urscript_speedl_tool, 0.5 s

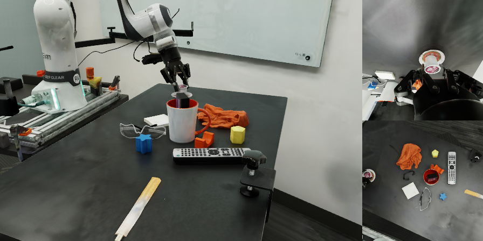R 4 342 1172, 32 88 -35, 73 0 68, 51. Camera 387, 0 38 92, 100 0 0

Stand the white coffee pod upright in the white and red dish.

speedl(in_tool([-0.001, 0.000, -0.002, 0.00, 0.00, 0.01]), a=5)
rq_move(9)
